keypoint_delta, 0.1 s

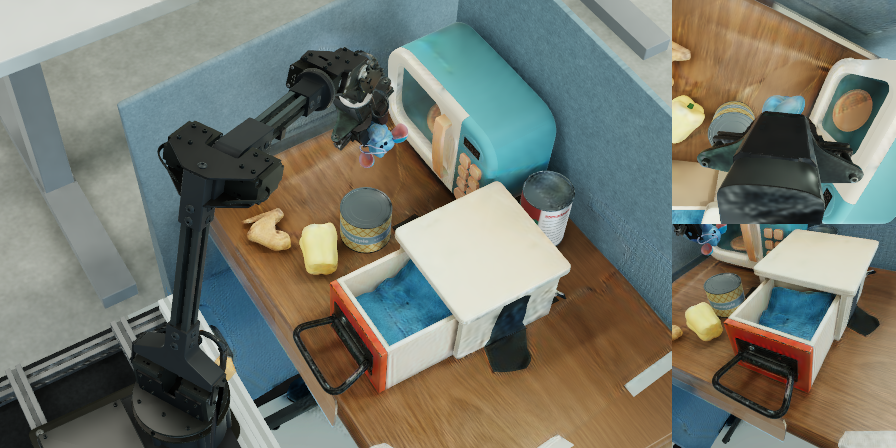R 39 1051 941, 16 97 20, 61 -26 75, 17. Camera 1175, 0 80 60, 100 0 0

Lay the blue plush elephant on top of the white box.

R537477446517496505501505474
